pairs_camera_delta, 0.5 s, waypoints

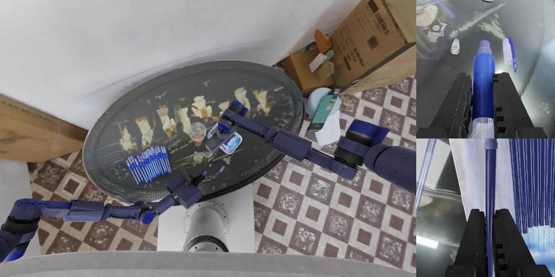R 56 18 890, -1 22 97, 74 -65 16, 3. L -34 185 855, 71 -43 55, 70 40 -59, 9. Base. Head 0 76. Camera 932, 0 -22 -97

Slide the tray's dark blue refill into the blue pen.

R: position x=-1 y=+11 z=-5 rotation rx=-0.4 ry=+4.3 rz=+18.4 grip=-3 | L: position x=+0 y=+0 z=+0 rotation rx=-0.4 ry=-0.1 rz=+0.4 grip=-9 | base forward=+0 left=+0 turn_left=+0.0 | head pan=+0.0 tilt=-0.2
